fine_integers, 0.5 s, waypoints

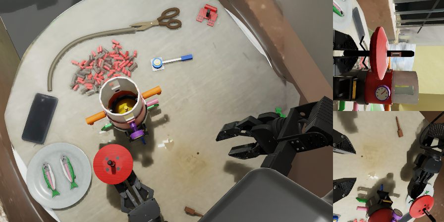R 181 -160 164, 30 51 -81, 91 11 41, 46. L 299 87 96, 100 -9 0, -9 -100 0, 12. Camera 182 20 1005, 17 -13 -98, -61 -79 0
18125,-16006,16403,-18136,-22765,-9405,4616,29879,8666,9639,21780,-963,21776,1179

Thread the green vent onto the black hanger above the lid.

15270,-19136,11674,-18006,-26933,-6257,4578,29868,8657,9634,21787,-945,21776,0
